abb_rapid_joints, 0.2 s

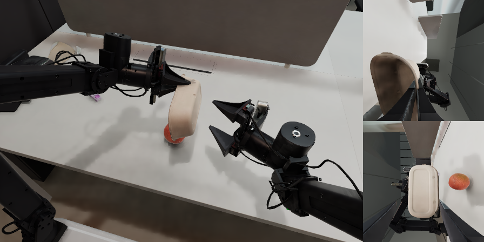R joints 26 95 40 55 -41 91, 344 -13 199, 40 92 -2, -3 -1 -100, 88. L joints -11 94 64 7 57 -68, 400 85 235, 34 -92 -20, 5 -19 98, 5. Camera -22 -58 612, 61 22 -76, 34 -94 0
T_ROB_R: MoveAbsJ [25.6,94.9,40.2,55.0,-40.9,90.9], vmax, fine, tool0;
T_ROB_R: g_MoveTo 87.8;
T_ROB_L: MoveAbsJ [-10.8,93.7,64.1,7.1,57.1,-68.2], vmax, fine, tool0;
T_ROB_L: g_MoveTo 4.7;

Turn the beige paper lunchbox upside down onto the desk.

T_ROB_R: MoveAbsJ [25.7,94.6,40.4,55.0,-41.2,90.9], vmax, fine, tool0;
T_ROB_L: MoveAbsJ [-10.9,93.6,64.0,8.6,58.9,-68.8], vmax, fine, tool0;
T_ROB_L: g_MoveTo 1.4;
